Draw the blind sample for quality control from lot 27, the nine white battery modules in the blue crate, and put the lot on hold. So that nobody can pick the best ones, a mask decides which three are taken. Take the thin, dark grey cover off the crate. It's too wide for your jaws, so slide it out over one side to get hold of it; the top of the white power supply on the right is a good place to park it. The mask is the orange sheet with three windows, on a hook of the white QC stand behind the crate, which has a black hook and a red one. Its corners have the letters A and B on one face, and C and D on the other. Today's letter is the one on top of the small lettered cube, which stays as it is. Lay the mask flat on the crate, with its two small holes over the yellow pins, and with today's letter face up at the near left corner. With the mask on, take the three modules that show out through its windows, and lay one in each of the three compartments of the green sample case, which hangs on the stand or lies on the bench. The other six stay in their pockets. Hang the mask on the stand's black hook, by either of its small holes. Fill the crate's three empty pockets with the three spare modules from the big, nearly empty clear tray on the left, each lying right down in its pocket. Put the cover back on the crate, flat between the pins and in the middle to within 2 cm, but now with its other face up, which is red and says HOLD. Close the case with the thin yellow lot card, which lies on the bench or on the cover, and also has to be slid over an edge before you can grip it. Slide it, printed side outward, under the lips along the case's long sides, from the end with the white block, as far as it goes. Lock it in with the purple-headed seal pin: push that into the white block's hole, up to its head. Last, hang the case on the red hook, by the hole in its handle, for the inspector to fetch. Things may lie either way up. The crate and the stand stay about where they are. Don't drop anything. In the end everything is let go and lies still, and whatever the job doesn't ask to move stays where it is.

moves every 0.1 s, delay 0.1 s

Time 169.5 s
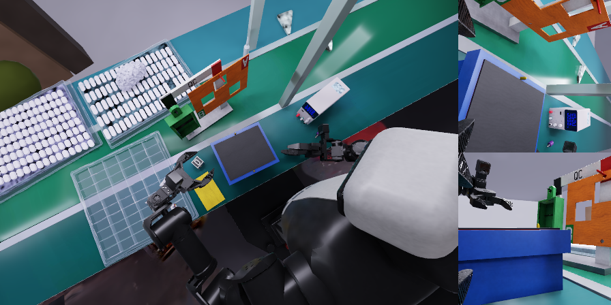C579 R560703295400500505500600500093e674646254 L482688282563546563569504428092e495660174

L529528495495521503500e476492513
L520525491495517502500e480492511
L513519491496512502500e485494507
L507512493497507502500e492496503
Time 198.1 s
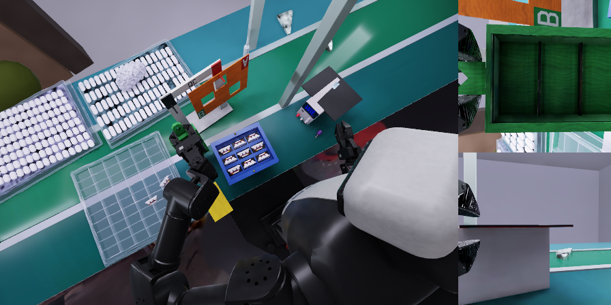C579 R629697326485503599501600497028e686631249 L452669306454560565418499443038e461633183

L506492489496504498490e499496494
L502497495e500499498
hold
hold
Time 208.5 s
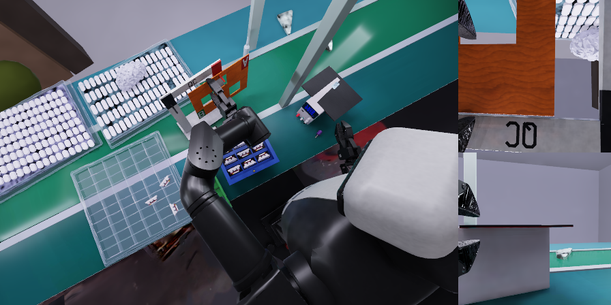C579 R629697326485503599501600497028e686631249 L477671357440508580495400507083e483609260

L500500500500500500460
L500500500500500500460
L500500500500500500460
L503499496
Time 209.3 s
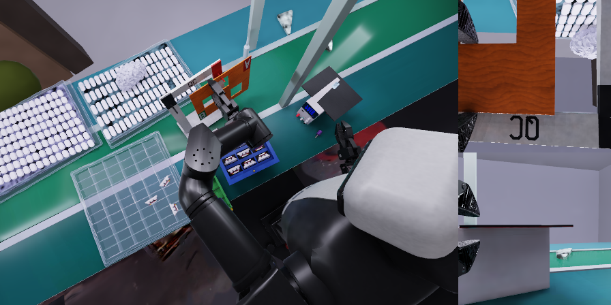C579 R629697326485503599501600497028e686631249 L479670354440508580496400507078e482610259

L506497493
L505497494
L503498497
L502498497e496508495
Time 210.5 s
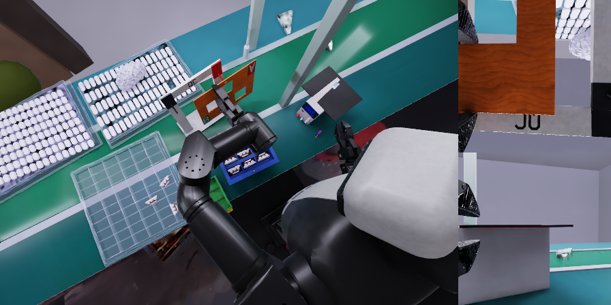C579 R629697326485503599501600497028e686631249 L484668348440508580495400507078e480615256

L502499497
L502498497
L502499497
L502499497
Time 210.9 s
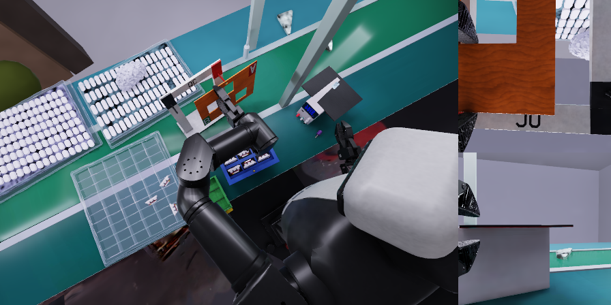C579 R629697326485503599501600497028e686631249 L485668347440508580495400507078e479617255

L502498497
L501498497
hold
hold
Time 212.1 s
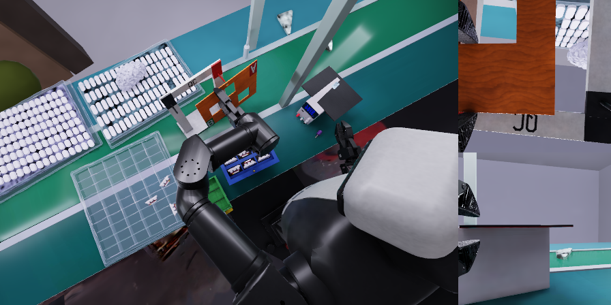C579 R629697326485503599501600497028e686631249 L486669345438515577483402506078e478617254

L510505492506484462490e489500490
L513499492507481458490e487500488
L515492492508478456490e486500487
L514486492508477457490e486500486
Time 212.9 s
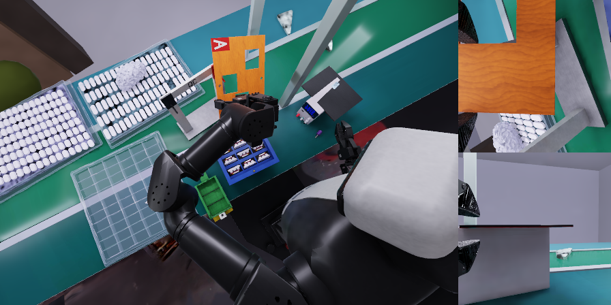C579 R629697326485503599501600497028e686631249 L496665337452571551413471459078e469617244

L502488498502492486490e495500494
L501495500501497495490e498500498
L502499501
hold
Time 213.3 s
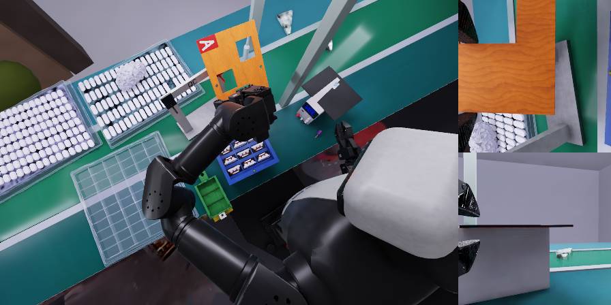C579 R629697326485503599501600497028e686631249 L497661336460577549414487450078e467617242

hold
hold
L504499499500500498490e500500500
L512499496500498493490e500502499
L522498493499496486490e500504498
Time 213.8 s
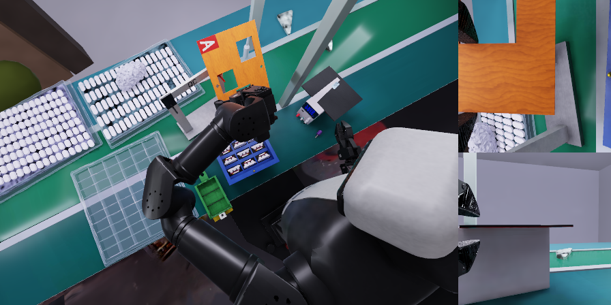C579 R629697326485503599501600497028e686631249 L499661336461578548415489449078e467617242

L531496488498495480490e499506496
L538491484497494475490e499507494
L543488479495492471490e498508493
L546483474493491468490e498509492
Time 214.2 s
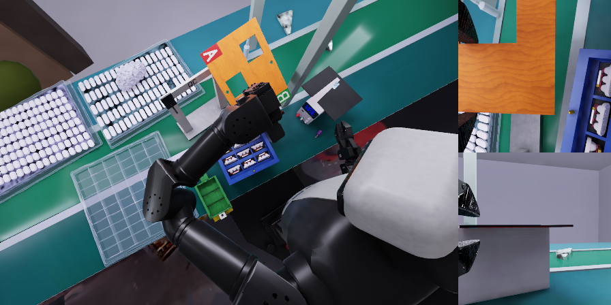C579 R629697326485503599501600497028e686631249 L513659330484589542419512442078e467620241

L547479470491490467490e498511491
L545476466489490467490e498511490
L542474461486491468490e498511489
L538472458484492470490e498511489
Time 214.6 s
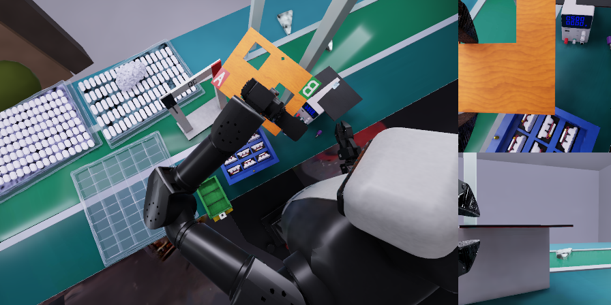C579 R629697326485503599501600497028e686631249 L532651317523593528440536428078e466623237

L534471457483493473490e499510490
L529473456483494477490e499510490
L523476456483495480490e499509490
L518479457483497483490e499509490
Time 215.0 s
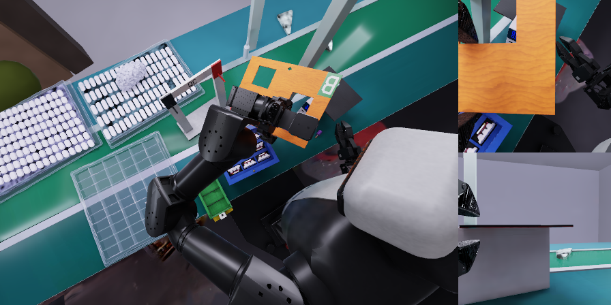C579 R629697326485503599501600497028e686631249 L546640298554584508462533414078e466627234

L513482462485498487490e499507491
L510485468487499490490e499505493
L506490476491499493490e499504494
L503494486495499496490e500503496
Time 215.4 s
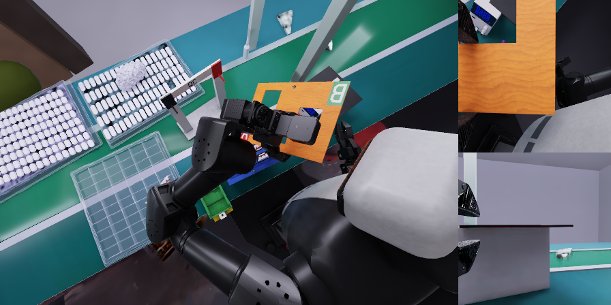C579 R629697326485503599501600497028e686631249 L552633283568573493468521407078e466630231

L501498495e500501498
hold
hold
hold
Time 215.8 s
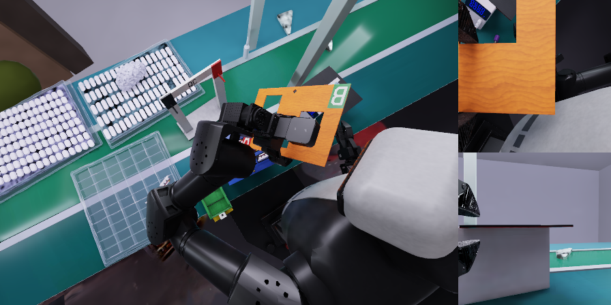C579 R629697326485503599501600497028e685631248 L552632281570571491469518407078e466630230

hold
R502497502504500498500e497504496
R506489505513501496500e490512484
R509482505522502492500e480520472
R509484499524502489500e474524468
R505491493520501489500e473522471
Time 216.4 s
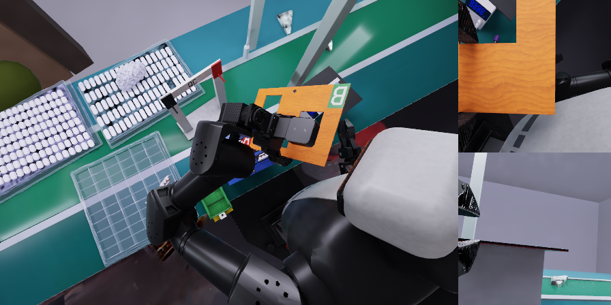C579 R631692326485482597509598519028e681636242 L552632281570571491469519407078e465630230

R502497492512501492500e480514481
R502500497505501497500e491506492
hold
R500498502
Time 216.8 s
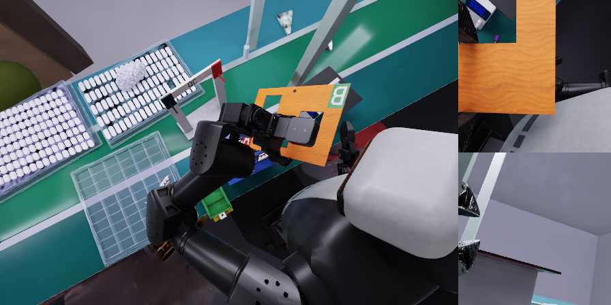C579 R632691324484470594517593533028e674641234 L552632281570571491469519407078e465630230

hold
hold
R498494504502499500500e501500502
R494480512507497499500e502501506
R488460524514493499500e504502514
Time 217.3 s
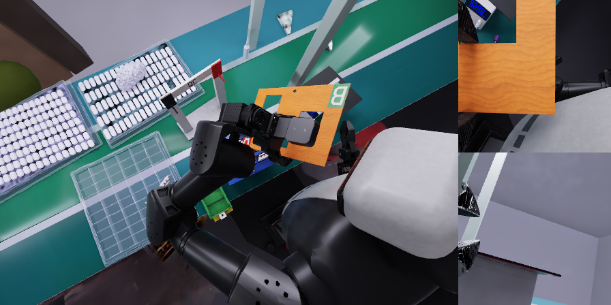C579 R631689325483468593517592535028e674641235 L552632281570571491469519407078e465630230

R482440532522490499500e506503521
R476422534529487498500e506504528
R469407529534484496500e507503533
R464395519539482494500e508500537
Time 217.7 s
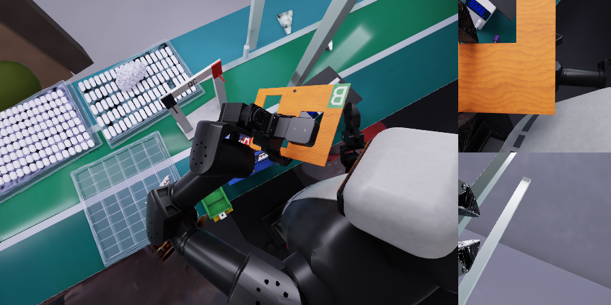C579 R622663336468441574511575565028e676642244 L552632281570571491469519407078e465630230

R461391504543481492500e508498541
R458393487546480489500e508495545
R457402471548479486500e507491546
R458417457550480484500e506488547
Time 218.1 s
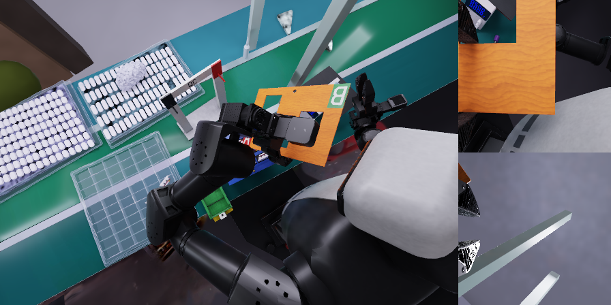C579 R605621334444419515493523597028e680640260 L552632281570571491470519407078e465630230

R462436449552483481500e505484547
R466456447552485478500e505480545
R471475452552489476500e504477542
R476490462551493476500e503474539
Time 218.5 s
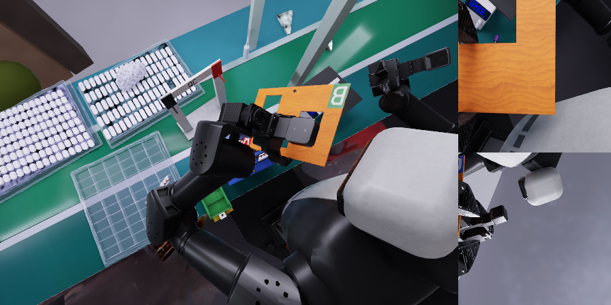C579 R589599314428453449466460585028e682633277 L552632281570571491470519407078e465630230

R482501475549496477500e502472535
R487506489547500478500e501472531
R492507502544503480500e501472526
R496503512540505483500e501472521
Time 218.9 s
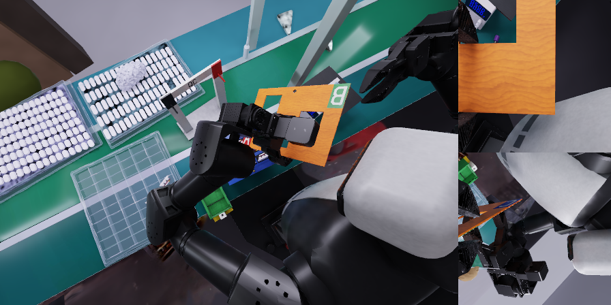C579 R582601305425520437444430545028e683623291 L552632281570571491470519407078e465630230

R498499518535507486500e501474517
R500495520530507489500e500478513
R501493518525507491500e500482510
R501492514518505494500e500487507
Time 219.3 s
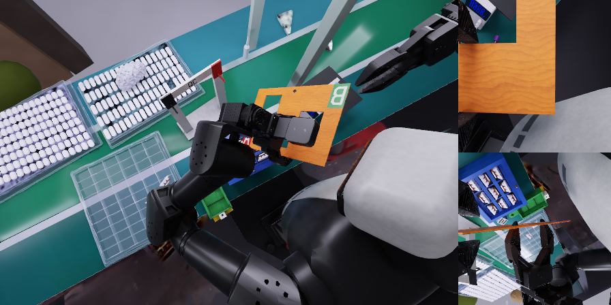C579 R581602312428559463432428517028e683614297 L552632281570571491470519407078e465630230

R501494508511503497500e500492504
R501497504505501499500e500497501
hold
hold
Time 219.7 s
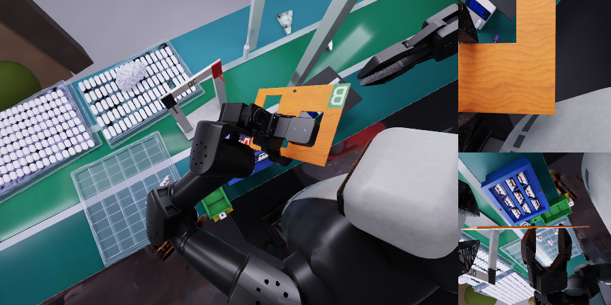C579 R581600315429566475430429510028e683610299 L552632281570571491470519407078e465630230

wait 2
R497503499
R495505498
R494506497
R495506497
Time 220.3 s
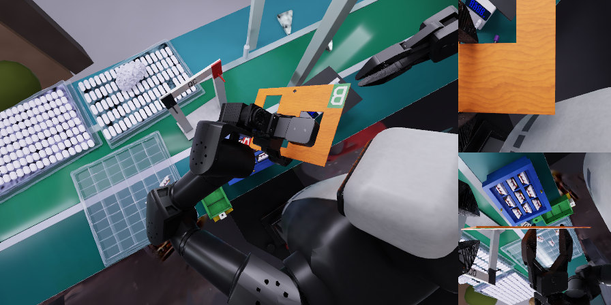C579 R580601315430567475430429509028e683610299 L552632281570571491470519407078e465630230

R495506497
R495505498
R496504498e503495498
R497504498e503495497
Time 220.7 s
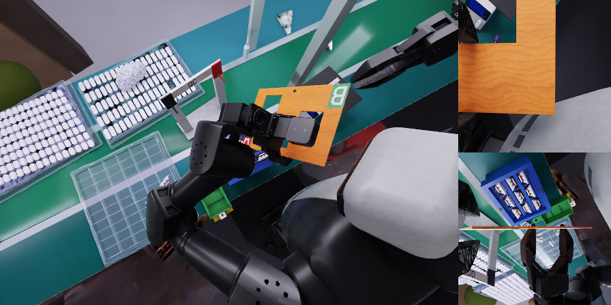C579 R578603314430566475430429509028e683610298 L552632281570571491470519407078e465630230

R497504498
R497503498
R497503498
R497503498
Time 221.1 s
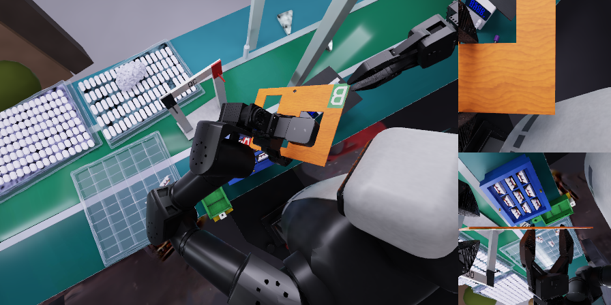C579 R577604314430567475430429509028e684609298 L552632281570571491470519407078e465630230

R497503498
R497503498
R496504498
R496504498
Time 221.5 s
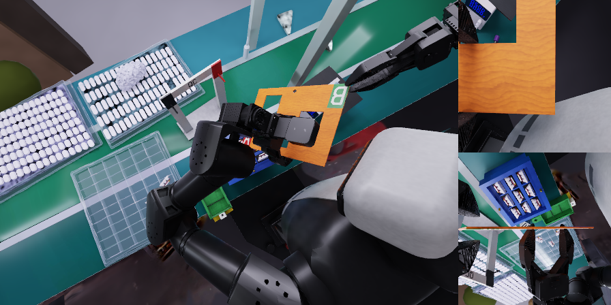C579 R576605314430566475430429509028e684609298 L552632281570571491470519407078e465630230

R497504498
R497504498
R497503498
R499502499500500500473
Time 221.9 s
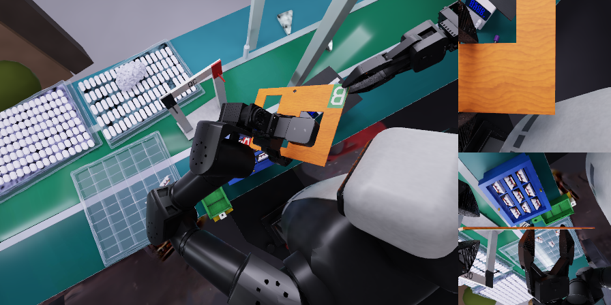C579 R575606313430567475430429509028e684609298 L552632281570571491470519407078e465630230

R499501499500500500473
R499500499500500500480e502495499
Re502495499
hold
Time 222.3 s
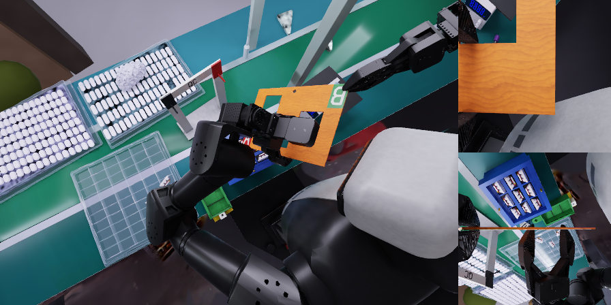C579 R575606313430567475430429509003e684609298 L552632281570571491470518407078e465630229

hold
hold
hold
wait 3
L500500500500500500516
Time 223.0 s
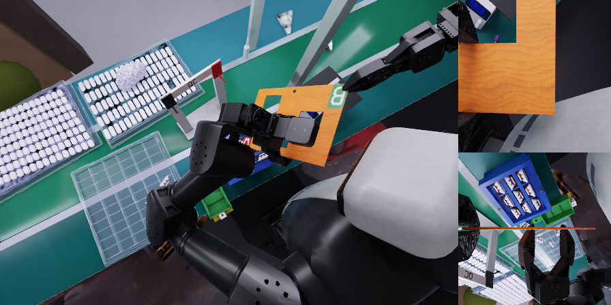C579 R575606313430567475430429509003e684608297 L552632281570571491469518407078e465630229

L500500500500500500516
L500500500500500500514
L500500500500500500508
hold
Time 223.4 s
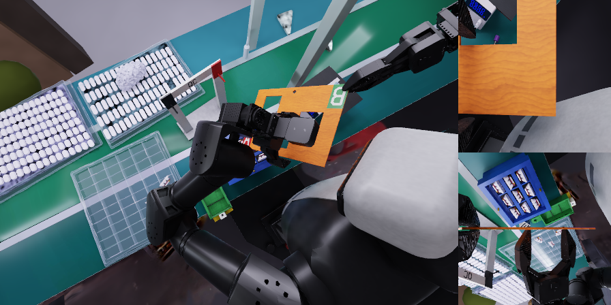C579 R575606313430567475430429509003e684608297 L552632281570571491470518407091e465630229

hold
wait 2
L496496500
L492491501
L492492501e488482497
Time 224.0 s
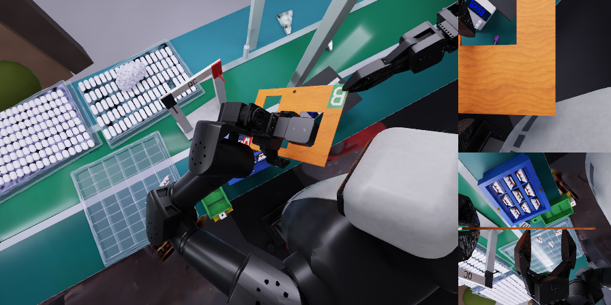C579 R575606313430567475430429509003e684608297 L552631281570571491470519407092e465629229

L491492501e485478494
L487492502
L490494502
L495497500
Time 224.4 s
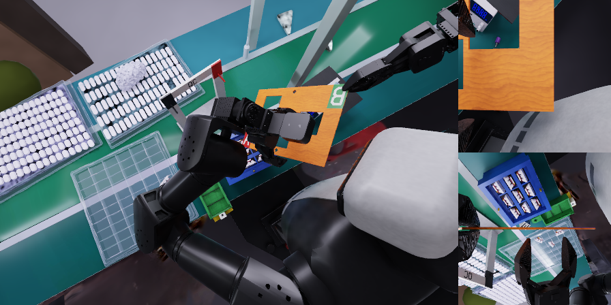C579 R575606313430567475430429509003e684608297 L548628281570571491470519407092e461624228

Le495491497
Le495491498
L498501500
hold
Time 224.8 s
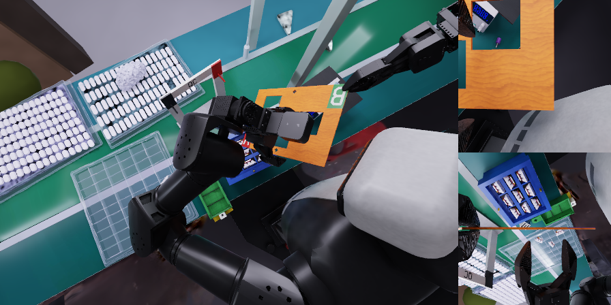C579 R575606313430567475430429509003e684608297 L548627281570571491470519407092e460622227

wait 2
L496503502499498500500e499501496
L486510508498493498500e497507485
L470521515497486496500e494514468
L454534518495479496500e493517452
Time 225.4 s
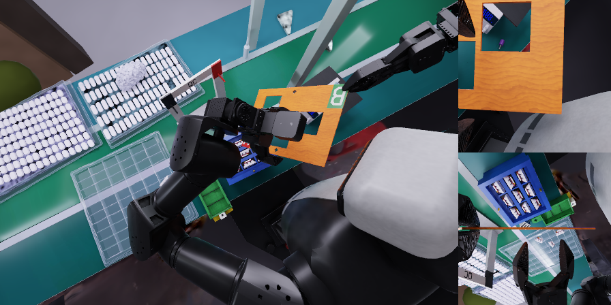C579 R575606313430567475430429509003e684608297 L544630284572569495476518405092e459623222

L440546515493474498500e493515441
L429557506492472500500e495509433
L421564495491473504500e497500430
L418567482489475507500e498490433
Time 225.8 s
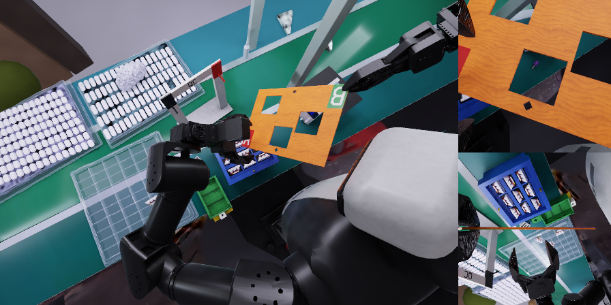C579 R575606313430567475430429509003e684608297 L519648289571569515511511401092e457627200

L422563472489478510500e500482440
L429556465490482511500e500476450
L441544464491487511500e500475462
L455532469492491510500e500478475
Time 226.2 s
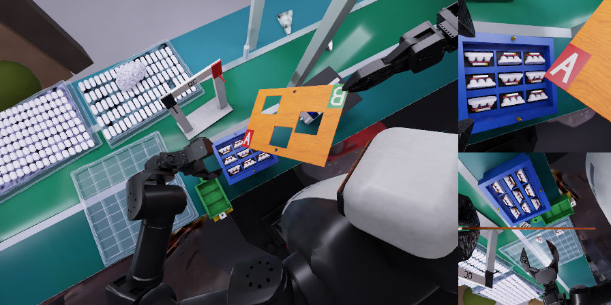C579 R575606313430567475430429509003e684608297 L490672279555580524538502408092e456621179

L474518481495496506500e500486487
L490507492498499502500e500494495
L497502498
hold
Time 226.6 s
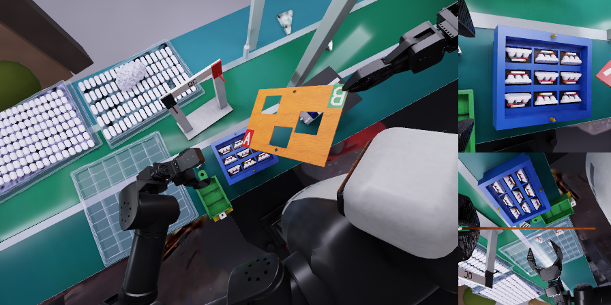C579 R575606313430567475430429509003e684608297 L480678272548585522543499410092e456616173

hold
hold
R499502500496501501498e500502499
R495505500483504505498e501511494
R489510502465510509498e502523486
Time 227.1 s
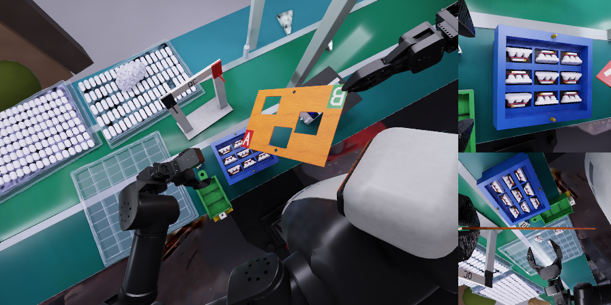C579 R574606313428564473431429513003e684610296 L480678272548585522543499410092e456616173

R486518510450516512498e502533477
R487530519438521513498e501539466
R489549528428525512498e500542456
R493575529422528509498e498541446
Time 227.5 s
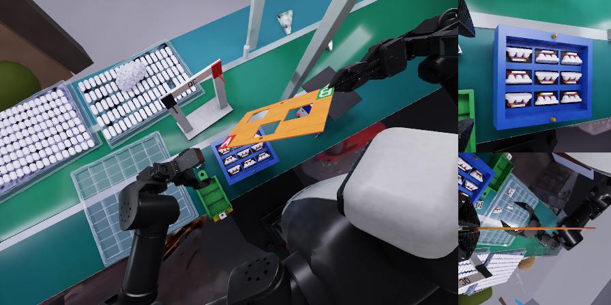C579 R569614319411522460455453576003e685623285 L480678272548585522543499410092e456616173

R497602517418528504498e495537437
R498622493418525501498e492530432
R496628462421520499498e489522431
R492619433426515497498e486514433
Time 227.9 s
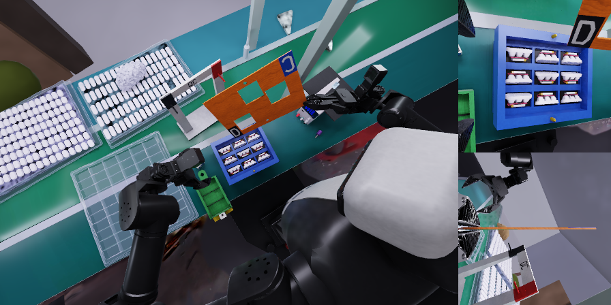C579 R567655324401489497491555583003e682636262 L480678272548585522543499410092e456616173

R487596414435509498498e485507438
R484567412447505500498e486502449
R485542426461503501498e488499462
R490520452477501501498e493498477
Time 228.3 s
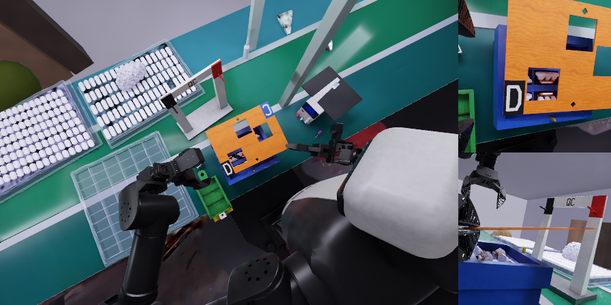C579 R562691293401499515501599514003e677640240 L480678272548585522543499410092e456616173

R496507480491500501498e497498490
R499500496
hold
R500498500
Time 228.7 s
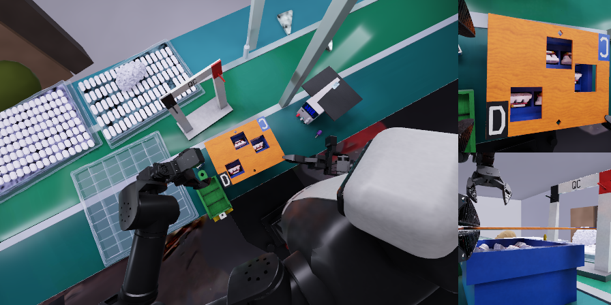C579 R560695284401501516501600500003e675640234 L480678272548585522543499410092e456616173

R500498500
R500498500
R500498499
R500498499
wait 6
R500503500 L500500500500500500460
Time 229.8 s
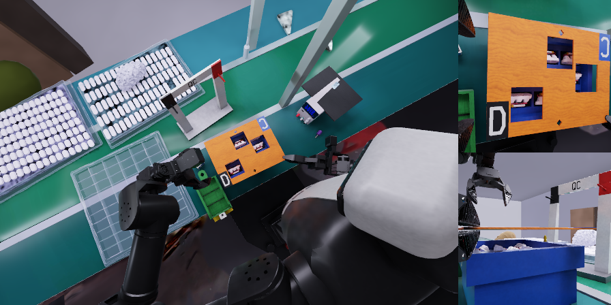C579 R560695284401500516500600500003e675640235 L480678272548585522543499410092e456616173

R500506501 L500500500500500500460
R501508502 L500500500500500500460
R500507502 L500500500500500500460
R500506501 L500500500500500500462
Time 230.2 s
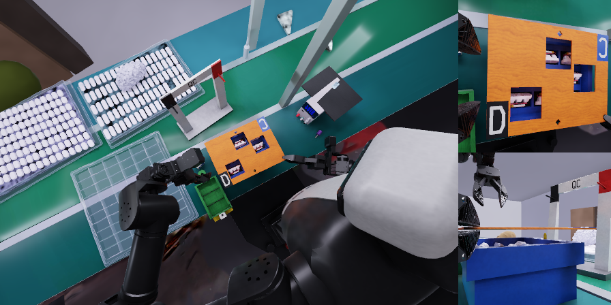C579 R560697284401500516500600500003e675640235 L480678272548585522543499410051e456616173

R500505501 L500500500500500500472
R500504501 L500500500500500500484
R500505501 L500500500500500500495
R500504501
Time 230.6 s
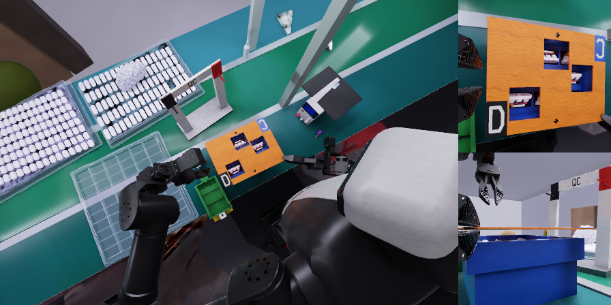C579 R560699284401500516500600500003e674641235 L480678272548585522543499410019e456616173

R500505502
R500504502
R500505502
R500505501
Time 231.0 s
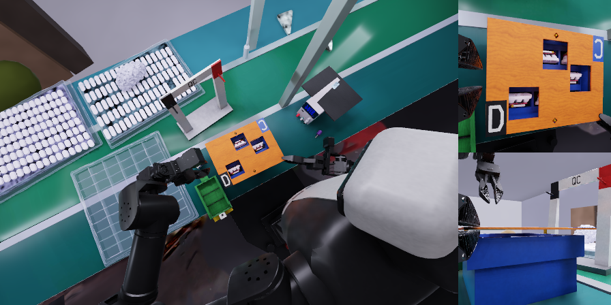C579 R560700284401500516500600500003e673642236 L480678272548585522543499410019e456616173

R500505501
R500505501
R500505501
R500505501
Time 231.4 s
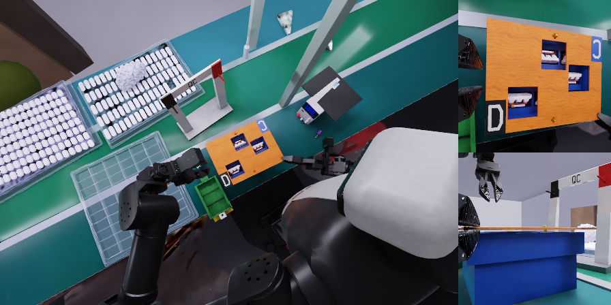C579 R560702284401500516500600500003e673643236 L480678272548585522543499410019e456616173

R500504501
R500503501
R500502501
hold
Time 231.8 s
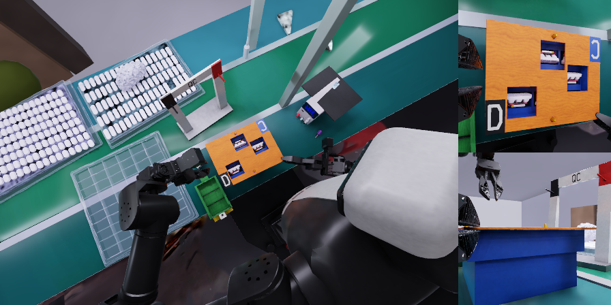C579 R560703284401500516500600500003e672644236 L480678272548585522543499410019e456616173

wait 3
R500501501500500499518
R500501501500500499518
R500500501500500500515
R500500501500500500506
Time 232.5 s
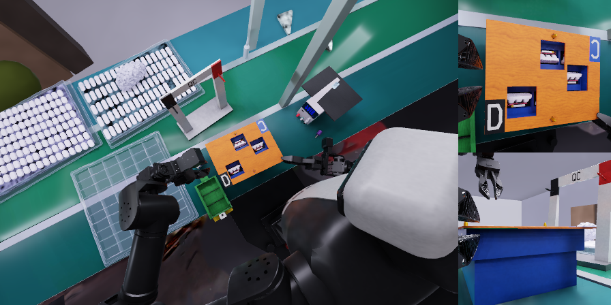C579 R560703284401500516500600500016e672644236 L480678272548585522543499410019e456616173

hold
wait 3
R504500500
R506500499
R508500498
